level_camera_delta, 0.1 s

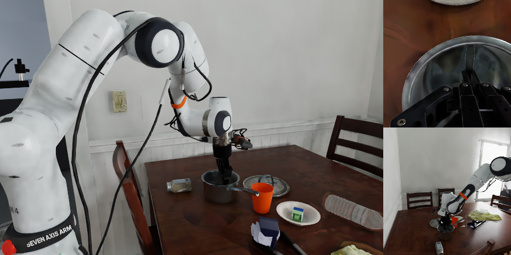R 125 463 932, 10 100 2, 22 0 -98, 7. Camera 527, -1 24 97, 100 3 0

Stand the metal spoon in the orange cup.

R496440488490512498493
